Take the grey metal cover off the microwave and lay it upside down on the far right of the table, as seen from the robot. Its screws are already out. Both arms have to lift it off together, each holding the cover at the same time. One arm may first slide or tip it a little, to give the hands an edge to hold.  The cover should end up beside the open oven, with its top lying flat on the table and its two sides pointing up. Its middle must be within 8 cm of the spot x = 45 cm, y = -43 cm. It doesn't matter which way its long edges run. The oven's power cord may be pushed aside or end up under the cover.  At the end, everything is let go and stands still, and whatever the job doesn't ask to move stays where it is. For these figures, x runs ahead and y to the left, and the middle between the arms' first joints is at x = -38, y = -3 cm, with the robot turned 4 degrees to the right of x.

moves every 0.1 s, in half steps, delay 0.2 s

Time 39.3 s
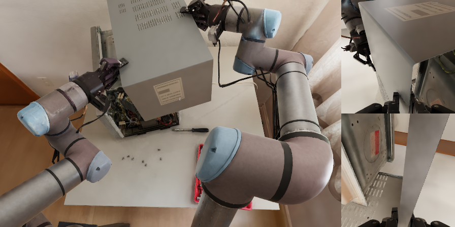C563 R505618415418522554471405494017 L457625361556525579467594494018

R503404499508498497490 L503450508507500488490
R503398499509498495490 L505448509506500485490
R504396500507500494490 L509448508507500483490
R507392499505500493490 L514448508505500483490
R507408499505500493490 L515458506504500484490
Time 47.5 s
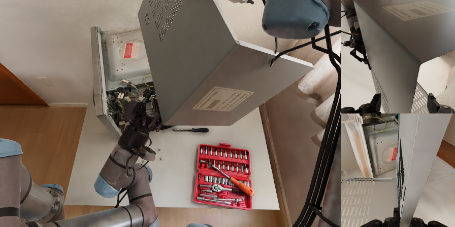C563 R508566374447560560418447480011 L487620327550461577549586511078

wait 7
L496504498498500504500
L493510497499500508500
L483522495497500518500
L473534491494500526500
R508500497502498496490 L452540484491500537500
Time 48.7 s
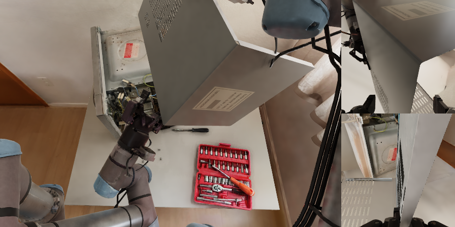C563 R508566374447560560418447480011 L487621327551462578548587511087

R515500495502494494490 L433544478489500545500
R532502492504488491490 L410534473489500552500
R549504488505484487490 L392526467487500555500
R566508482507478483490 L387514465489500552500
R581514478509472480490 L387506465489500547500
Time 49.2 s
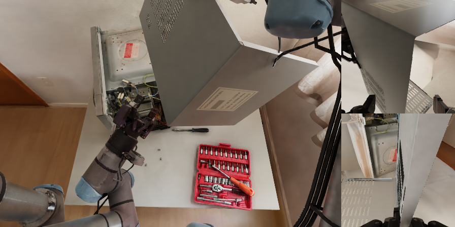C563 R509567373447561559417449478011 L479626325557476579530595507087

R600522475511464474490 L400500469492500540500
R614530472514458471490 L411498473492500534500
R625540471517452470490 L431498479494500526500
R632548469520446469490 L448498484497500518500
R632554471521442472490 L465500490497500512500
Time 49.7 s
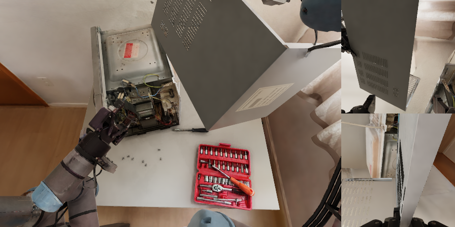C563 R522569370445564554416460462011 L464626320560494580507600502087

R631560473522440474490 L479500493499500508500
R628568476525438478490 L488500497
R625578477526436480490 L494500500
R622590478524436484490 L496502500
R620602479525434487490
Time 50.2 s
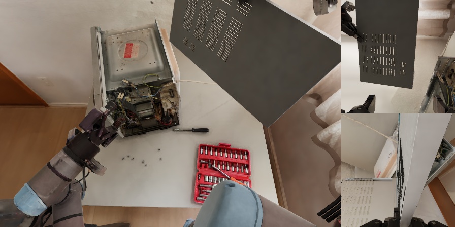C563 R541577365440567544427478435011 L459625318560499580501600500087

R614614483525434487490
R608626485524434489490
R599638492529436488490
R590646499531436489490
R577658518533438490490
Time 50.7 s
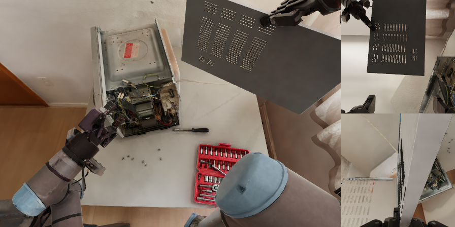C563 R558592362433568531453493412011 L458626318560500580500600500087

R567668533534440491490
R554678547538444492490
R546684556540448493490
R533684555542456494490
R523682549544464495490
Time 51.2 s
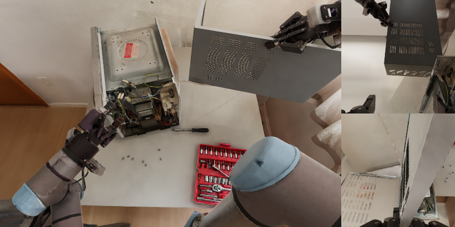C563 R569615365429567520483512402012 L458626318560500580500600500087

R510672539545472497490
R505662530544478499490
R500648522541484500490
R500632515541488500490
R499620513541492500490
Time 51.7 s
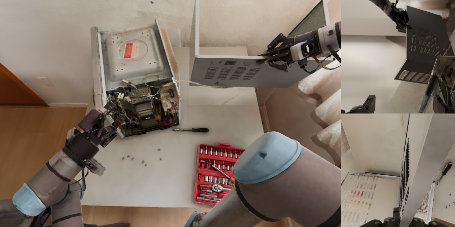C563 R573642372426564522502534406012 L458626318560500580500600500087

R498614510541494500490
R498606510540496502490
R498600510540498502490
R500594511540500502490
R499588513540500502490
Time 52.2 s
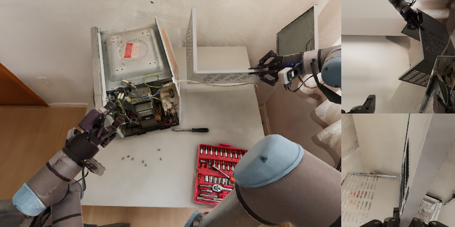C563 R572661375425558531506553415012 L458626318560500580500600500087

R499584513541500500490
R499582513543500501490
R498590514545500502490
R499598517547500502490
R497614523544500503490
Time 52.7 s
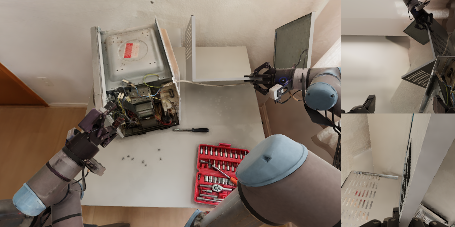C563 R572673377425550543506570429013 L458626318560500580500600500087

R495626528540500502490
R493632536530500502490
R492634540517500501490
R488628543508500501490
R486622544
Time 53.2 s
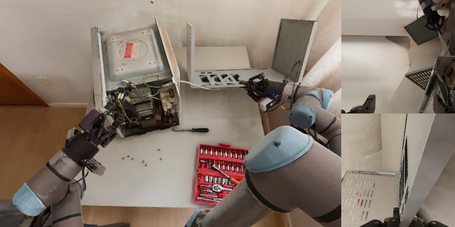C563 R572689381425539553505584446012 L458626318560500580500600500087

R486610544
R487598547502500501490
R488584545
R488574543
R489562537
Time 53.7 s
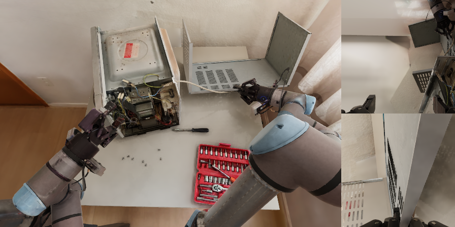C563 R570706388424537554505585448011 L458626318560500580500600500087

R490554533
R492546525
R493538521
R495528513
R497520507
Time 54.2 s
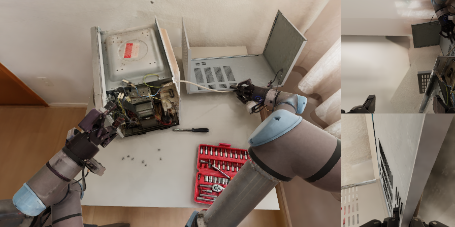C563 R569714393424537554505586449013 L458626318560500580500600500087

R497516503
R498512499
R498512499
R499510497
R499510497
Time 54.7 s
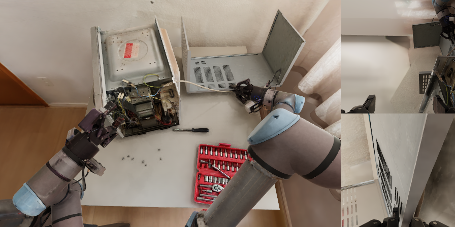C563 R568716395424537554505586449014 L458626318560500580500600500087

R499508497
R499506497
R498502499
hold
hold
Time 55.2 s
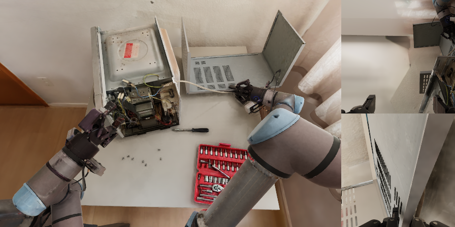C563 R568717395424537554505586449015 L458626318560500580500600500087

hold
hold
hold
hold
hold
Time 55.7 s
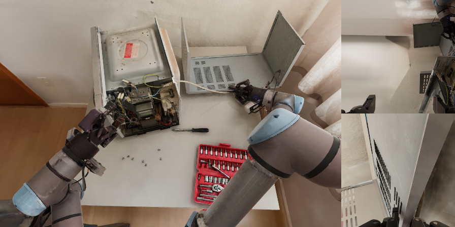C563 R568717395424537554505585448015 L458626318560500580500600500087

hold
hold
hold
hold
hold
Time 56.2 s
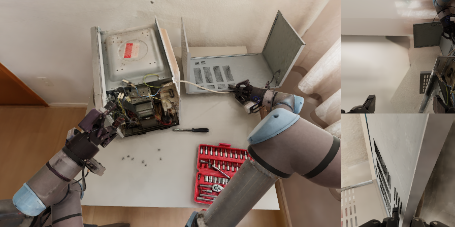C563 R568717395424537554505585448015 L458626318560500580500600500087

hold
hold
hold
hold
hold
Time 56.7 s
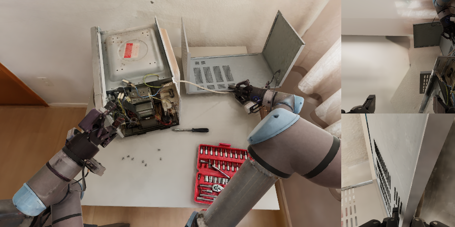C563 R568717395424537554505585448015 L458626318560500580500600500087

hold
hold
hold
hold
hold
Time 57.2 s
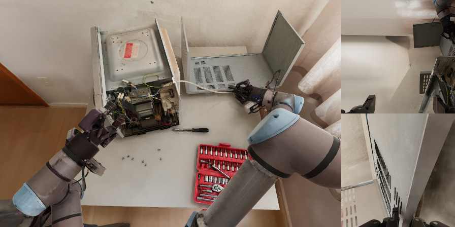C563 R568717395424537554505586448015 L458626318560500580500600500087

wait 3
R502500501500500500516
R502500501500500500516
R502500501500500500516
R502500501500500500516
R500502500500500500510
R500500500
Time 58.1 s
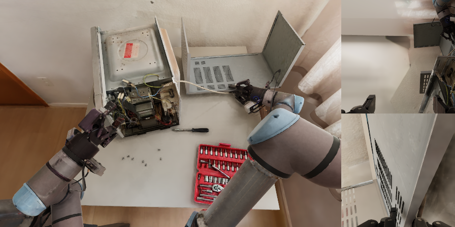C563 R568717395424537554505586448026 L458626318560500580500600500087

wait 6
R501502498
R502502496
R502502490
R504502484
R506500476
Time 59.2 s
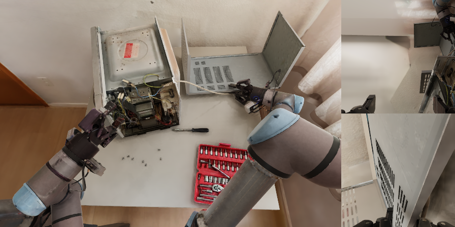C563 R568717395424537554505586449031 L458626318560500580500600500087

R506498470
R509498465
R509498458
R512496451
R513492445
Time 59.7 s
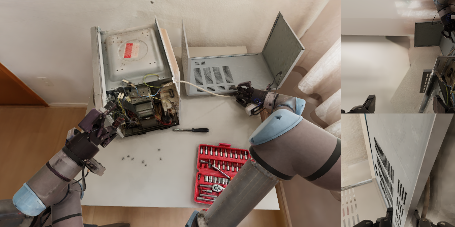C563 R569717391424537554505586449031 L458626318560500580500600500087

R517476433
R521462424
R524434417
R527412411
R524398417
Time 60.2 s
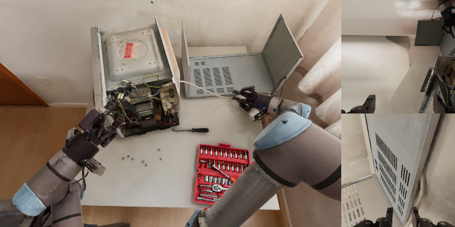C563 R571715383424537554505586449031 L458626318560500580500600500087

R522390422
R515404439
R511418455
R506444470
R501466481
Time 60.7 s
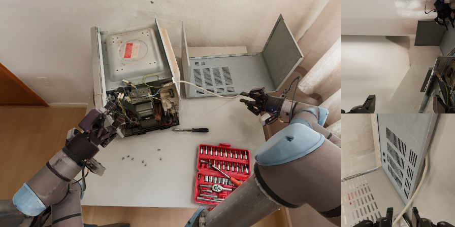C563 R575700371424537554505586449031 L458626318560500580500600500087

R500482489
R499492493
R499496497
hold
hold
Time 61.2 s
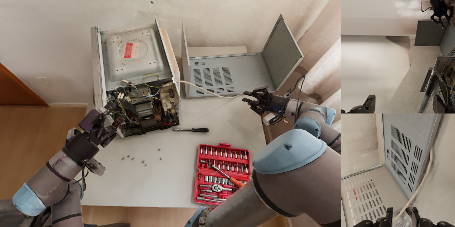C563 R576695369424537554505586449031 L458626318560500580500600500087

hold
hold
hold
hold
hold
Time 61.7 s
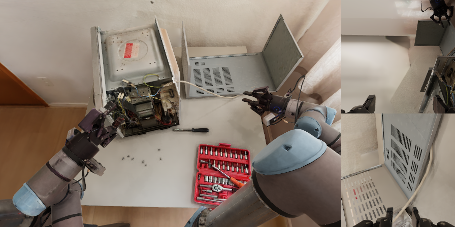C563 R576695368424537554505586449031 L458626318560500580500600500087

hold
hold
hold
hold
hold
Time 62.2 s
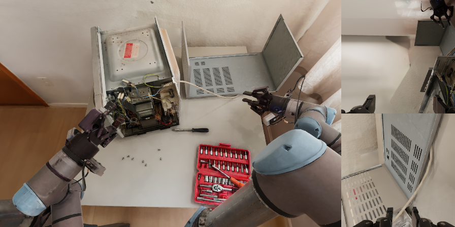C563 R576695368424537554505586448031 L458626318560500580500600500087

hold
hold
hold
